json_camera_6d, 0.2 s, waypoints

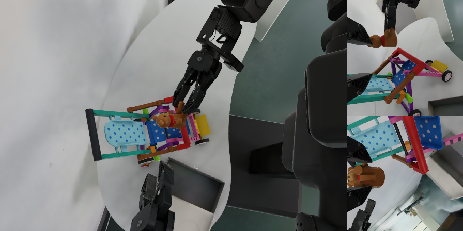R 26 -20 632, -47 87 16, 53 42 -74, 42. L -36 134 542, 3 -57 82, -58 66 48, 52. Camera 963, 0 -24 -97
{"right": {"position": [0.026, -0.020, 0.632], "rotation": [0.707, 0.259, 0.658, 0.531, 0.419, -0.736], "gripper": 0.042}, "left": {"position": [-0.036, 0.134, 0.542], "rotation": [0.816, 0.492, 0.303, -0.576, 0.662, 0.479], "gripper": 0.052}}

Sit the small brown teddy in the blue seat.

{"right": {"position": [0.020, 0.008, 0.627], "rotation": [0.676, 0.231, 0.699, 0.614, 0.347, -0.709], "gripper": 0.000}, "left": {"position": [-0.037, 0.134, 0.542], "rotation": [0.817, 0.491, 0.302, -0.575, 0.663, 0.479], "gripper": 0.052}}
